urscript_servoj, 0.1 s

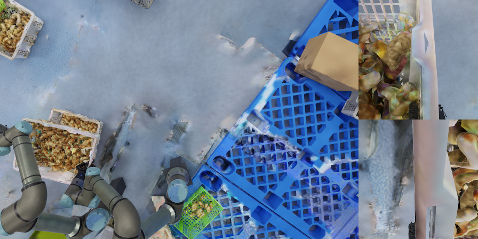R joints 148 -60 107 -135 -119 96, 303 236 314, 39 -27 -88, 60 80 2, 17. L joints 103 -45 74 -97 -71 47, 579 607 314, -41 26 -88, 60 80 -4, 16. Camera 549 -442 1749, -13 3 -99, -34 -94 1
servoj([2.5796, -1.0555, 1.8624, -2.3585, -2.0690, 1.6772]) # right
rq_move(206) # right
servoj([1.7942, -0.7930, 1.2849, -1.6905, -1.2325, 0.8153]) # left
rq_move(208) # left

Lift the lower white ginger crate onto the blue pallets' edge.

servoj([2.5793, -1.0886, 1.8514, -2.3267, -2.0725, 1.6765]) # right
rq_move(255) # right
servoj([1.7921, -0.8209, 1.2720, -1.6617, -1.2289, 0.8132]) # left
rq_move(254) # left
